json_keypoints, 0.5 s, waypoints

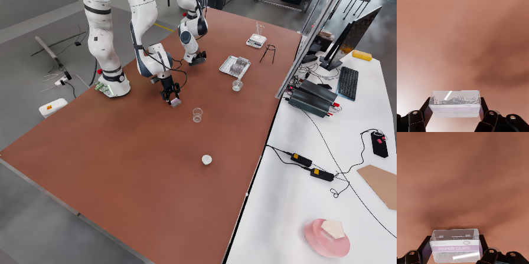R 374 -437 17, 37 -10 -92, 27 96 0, 67. L 329 17 53, 2 63 -78, -79 -47 -40, 67. Camera 860 -1152 860, -22 55 -81, 89 46 7
{"right": {"points": [329.2, -424.6, 128.0, 361.9, -478.9, 17.2, 385.1, -395.0, 17.1]}, "left": {"points": [326.8, -58.0, 146.5, 294.7, -3.0, 35.8, 363.7, 37.7, 70.4]}}

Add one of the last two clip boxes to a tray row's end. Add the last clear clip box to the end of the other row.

{"right": {"points": [329.0, -422.5, 127.0, 366.8, -458.3, 16.3, 379.5, -412.3, 16.1]}, "left": {"points": [313.3, 46.2, 138.2, 384.4, 95.4, 51.7, 395.9, 121.9, 89.2]}}
